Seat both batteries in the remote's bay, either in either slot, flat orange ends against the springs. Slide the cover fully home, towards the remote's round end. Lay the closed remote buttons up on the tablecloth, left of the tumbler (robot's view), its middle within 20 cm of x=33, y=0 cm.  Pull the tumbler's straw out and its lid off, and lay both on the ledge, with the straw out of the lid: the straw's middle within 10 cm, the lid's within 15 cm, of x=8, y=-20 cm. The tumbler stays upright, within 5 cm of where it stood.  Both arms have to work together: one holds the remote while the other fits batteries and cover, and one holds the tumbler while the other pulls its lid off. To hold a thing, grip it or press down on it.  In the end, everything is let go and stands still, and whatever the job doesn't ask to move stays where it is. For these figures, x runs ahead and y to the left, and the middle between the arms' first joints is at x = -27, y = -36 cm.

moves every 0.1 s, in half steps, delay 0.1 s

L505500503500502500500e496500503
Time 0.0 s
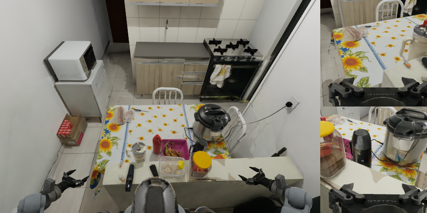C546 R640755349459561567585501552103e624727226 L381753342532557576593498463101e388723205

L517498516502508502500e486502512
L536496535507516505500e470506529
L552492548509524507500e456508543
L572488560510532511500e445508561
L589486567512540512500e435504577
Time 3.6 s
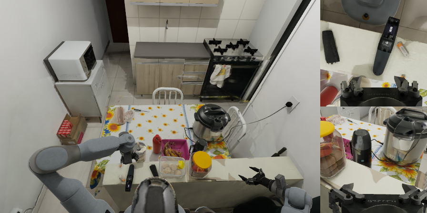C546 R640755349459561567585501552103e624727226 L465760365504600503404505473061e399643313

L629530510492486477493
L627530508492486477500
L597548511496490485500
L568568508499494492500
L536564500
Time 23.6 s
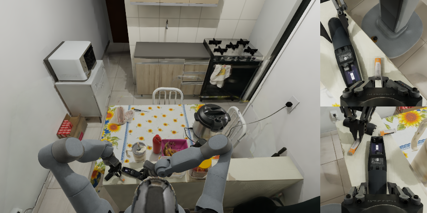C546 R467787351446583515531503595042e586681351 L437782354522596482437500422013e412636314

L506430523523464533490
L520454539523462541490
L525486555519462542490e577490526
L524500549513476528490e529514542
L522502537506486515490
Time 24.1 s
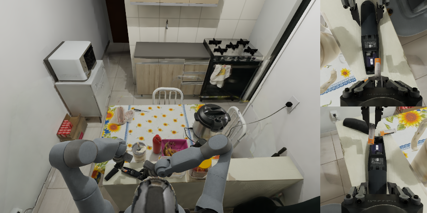C546 R467787351446583515531503595042e586681351 L441772365492600503466500406013e426628310

L511502520501492508490
L505500507e491506509
Le482504501
hold
hold
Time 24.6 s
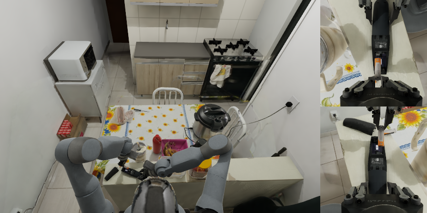C546 R467787351446583515531503595042e586681351 L443772367488599504469500405013e427630314

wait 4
L498512500
L496524501
L500526500e459526523
L504520497502498500490e453528522
L515512494
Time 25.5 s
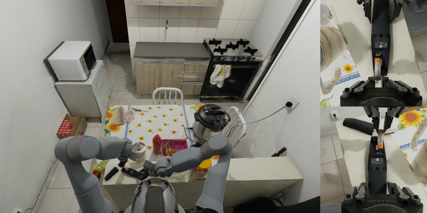C546 R467787351446583515531503595042e586681351 L443777367488599504470500405013e423633317

L517504493
L512504496496500488490
L506508497493500479490e431524497
L500512500489498471490e410534492
L502514500488498465490
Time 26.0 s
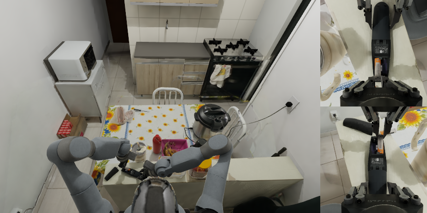C546 R467787351446583515531503595042e586681351 L444779367501600500469500405013e412638317

L498512500489498469490
L498510500492500473490
L500504500496500485490
hold
hold
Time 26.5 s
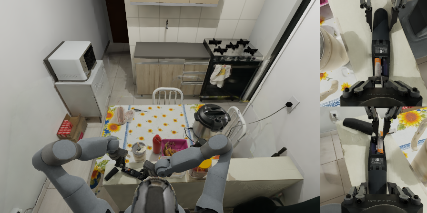C546 R467787351446583515531503595042e586681351 L443781367519598494470500405013e399644315

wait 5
L502500500500500500514
hold
L502490500
L498482500500500500494
L493482497500500500491
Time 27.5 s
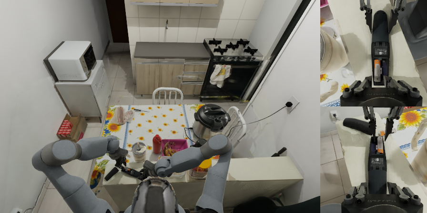C546 R467787351446583515531503595042e586681351 L443779367520598493470500405023e399644315

L491488493500500502494
L489500492
L489508492
L491512497
L494514501
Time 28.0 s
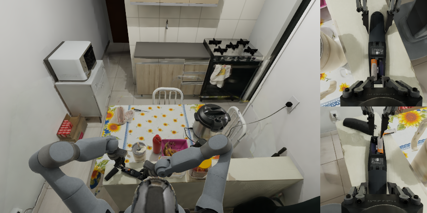C546 R467787351446583515531503595042e586681351 L442779365519598493469499405017e399643313

L494510501
L494504503
L494502503
L494502503
L494502503
L494502503
L494502503
L496502501
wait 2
L496486501502518502513
L496472501503536504513
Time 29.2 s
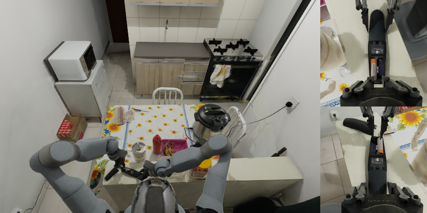C546 R467787351446583515531503595042e586681351 L442779365518598493464500407020e399643314

L491472522505564507509
L484480543507586509500
L481488549509592509500
L480494552511592506500
L483498549511586504500
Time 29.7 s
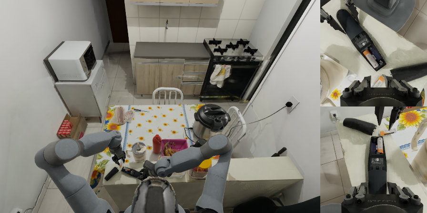C546 R467787351446583515531503595042e586681351 L439775373504600492410500457029e401643316

L483500547510580502500
L489498536506558499500e458536501
L494498527504536497500e464530502
L499498516504518499500
L503498504
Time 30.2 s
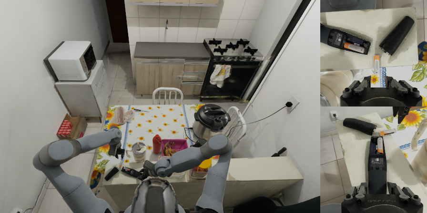C546 R467787351446583515531503595042e586681351 L436775380500600498400500503029e395649318

L504498499
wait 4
L500514498498496500500
L501530496498494500500
L499540496
L497540496500496500500
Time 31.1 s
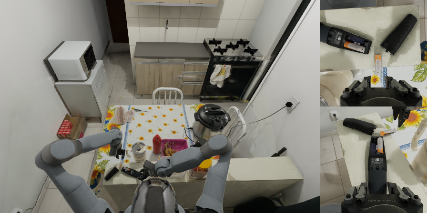C546 R467787351446583515531503595042e586681351 L437780380500600497400500501029e396651320

L499534496
L499528496e510504515
L498514498e511498508
L496504501
hold
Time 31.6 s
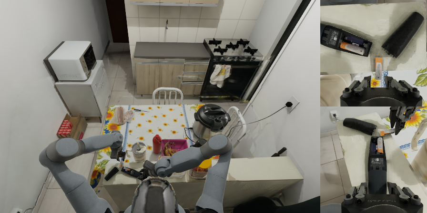C546 R467787351446583515531503595042e586681351 L437785379500600497400500500029e397652322

hold
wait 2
L498500500500500500471
L500500500500500500471
L500500500500500500482
L500500500500500500488
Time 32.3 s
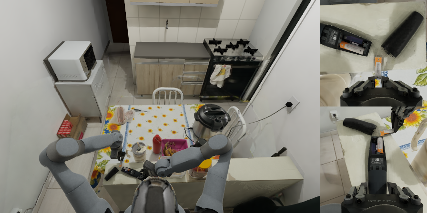C546 R467787351446583515531503595042e586681351 L437785379500600497400500500013e396652322

L500500500500500500488
L500500500500500500488
L500478500
L500456500
L506440497506526499490
L510438488512552498490
L526458472515570494490
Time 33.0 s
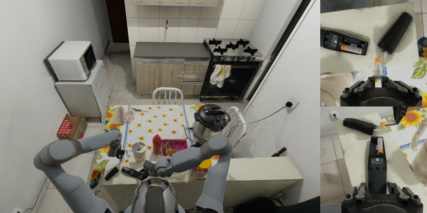C546 R467787351446583515531503595042e586681351 L437774378499600502402499519013e393650315

L536482460515582492490e479478441
L532498448513584490490e461502445
L531502453512586488490
L533502454512588484490
L538500456511594480490
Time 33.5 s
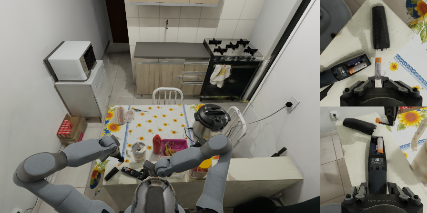C546 R467787351446583515531503595042e586681351 L443772368514598511440499580013e383651303

L535502452507596479490e499490482
L529502451503594481490e515484504
L518502461502578486490
L525502468499568484490
L522500474498550488490
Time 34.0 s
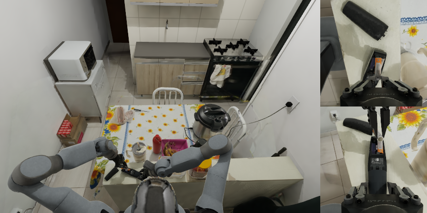C546 R467787351446583515531503595042e586681351 L448772356535594494517500599013e380653301

L516500485499532492490
L509500493499516496490
L502500500
hold
hold
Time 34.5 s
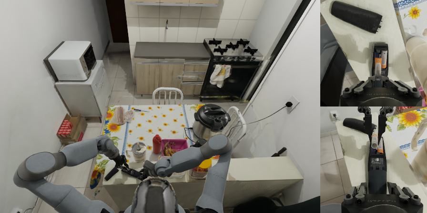C546 R467787351446583515531503595042e586681351 L449772355536592488530500595013e381655305

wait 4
L502512500
L502524498498498500490
L498526500
L494524503
L489514506
L485504506
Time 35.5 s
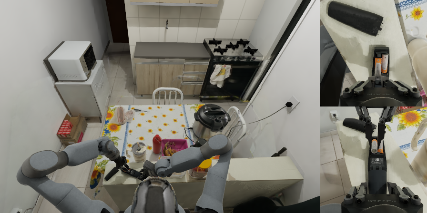C546 R467787351446583515531503595042e586681351 L449777355536592488530501595013e382655308

L489504506504498510490
L492508503507498519490
L498510500511500529490
L500512498512502537490
L500512498511502533490e567454528
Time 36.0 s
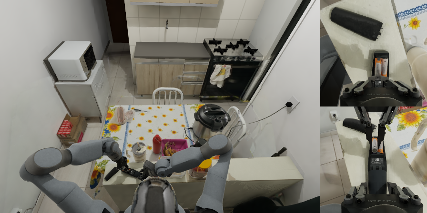C546 R467787351446583515531503595042e586681351 L449779355518598494529501596013e388651310

L500510498510500527490
L498506498504500515490
hold
L496502501
hold
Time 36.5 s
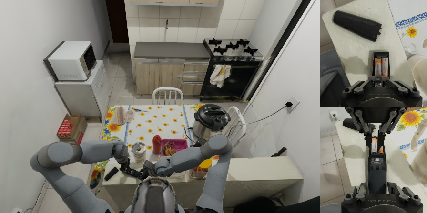C546 R467787351446583515531503595042e586681351 L449780355506600498530500595013e397645314

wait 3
L498500500500498500514
hold
L498490500
L505480503502502500494
L507480509502502500492
L511486508500500498494
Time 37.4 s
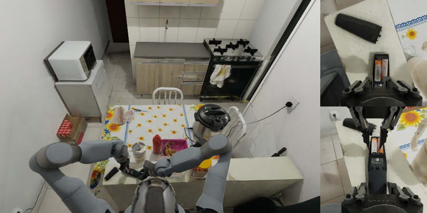C546 R467787351446583515531503595042e586681351 L449778355505600498529500596018e397644313

L513496508
L511504506
L508512501
L506512499
L506508497
